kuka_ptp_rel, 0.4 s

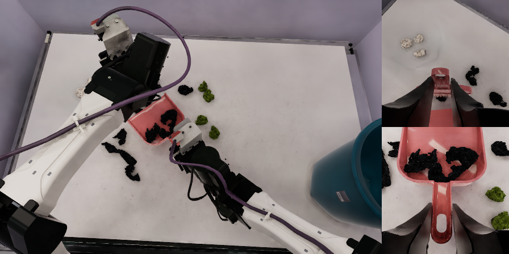R joints 49 99 50 24 7 3, 326 39 105, 68 60 -42, 66 -75 0, 25. L joints -28 115 106 -41 -51 -43, 491 190 217, 71 52 -48, 59 -81 -1, 21. Camera 147 2 763, 34 1 -94, 4 -100 1

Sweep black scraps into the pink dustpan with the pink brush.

R: PTP_REL {A1 -0.58, A2 4.24, A3 7.19, A4 -10.03, A5 -0.97, A6 0.13}
R: GRIP(0.0)
L: PTP_REL {A1 2.67, A2 4.35, A3 6.51, A4 -3.22, A5 -0.41, A6 -1.28}
L: GRIP(0.0)
